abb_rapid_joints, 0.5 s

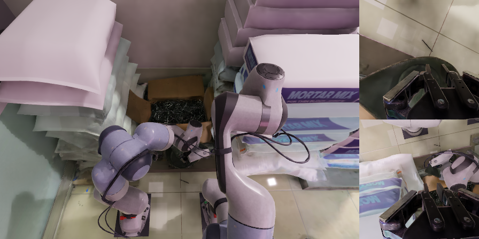R joints -16 -54 6 -113 6 66 1, 203 -242 721, 9 -1 -100, 17 99 0, 24. L joints -19 6 -30 -141 -6 133 -69, 251 -81 213, -26 8 -96, -40 90 19, 27. Camera -176 0 1379, 54 -3 -84, -2 -100 2
T_ROB_R: MoveAbsJ [-15.6,-54.1,6.3,-113.4,5.7,65.8,0.9], vmax, fine, tool0;
T_ROB_R: g_MoveTo 23.8;
T_ROB_L: MoveAbsJ [-18.8,6.1,-29.9,-141.1,-6.0,133.1,-69.2], vmax, fine, tool0;
T_ROB_L: g_MoveTo 27.4;

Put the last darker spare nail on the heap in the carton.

T_ROB_R: g_MoveTo 24.5;
T_ROB_L: MoveAbsJ [-21.3,2.0,-32.2,-150.3,-17.1,140.8,-86.5], vmax, fine, tool0;
T_ROB_L: g_MoveTo 27.9;
